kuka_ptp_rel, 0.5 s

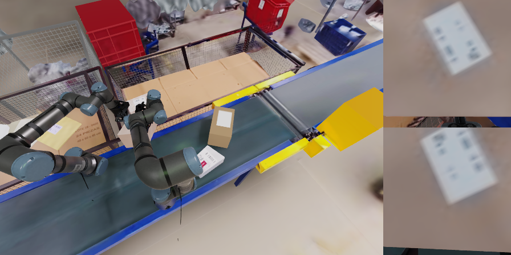R joints -47 -84 -113 -72 107 -52, 351 -45 604, -19 22 -96, 98 11 -17, 88. L joints -88 -69 -122 -79 75 89, 341 113 619, 1 -27 -96, -100 -4 0, 0. Camera -150 -550 1628, 50 19 -85, 35 -94 0

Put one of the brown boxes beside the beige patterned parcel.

R: PTP_REL {A1 -1.63, A2 -11.00, A3 10.98, A4 3.28, A5 -0.87, A6 10.89}
L: PTP_REL {A1 3.20, A2 -17.15, A3 16.51, A4 -3.22, A5 1.24, A6 15.67}
